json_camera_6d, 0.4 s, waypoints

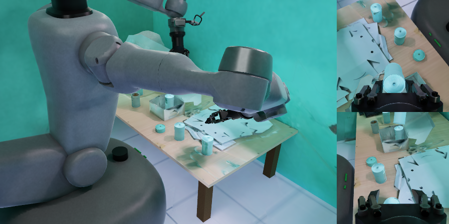R 165 32 1163, -42 25 87, 87 -15 46, 64. L 49 -151 1388, 6 99 10, -99 7 -12, 40. Camera 755, -1 -86 -50
{"right": {"position": [0.165, 0.032, 1.163], "rotation": [-0.246, -0.957, 0.154, 0.874, -0.150, 0.462], "gripper": 0.064}, "left": {"position": [0.049, -0.151, 1.388], "rotation": [0.126, 0.097, -0.987, -0.990, 0.070, -0.120], "gripper": 0.040}}

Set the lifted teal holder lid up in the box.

{"right": {"position": [0.158, 0.067, 1.153], "rotation": [-0.346, -0.879, 0.328, 0.891, -0.199, 0.407], "gripper": 0.065}, "left": {"position": [0.040, -0.140, 1.399], "rotation": [0.023, 0.323, -0.946, -1.000, 0.012, -0.020], "gripper": 0.000}}
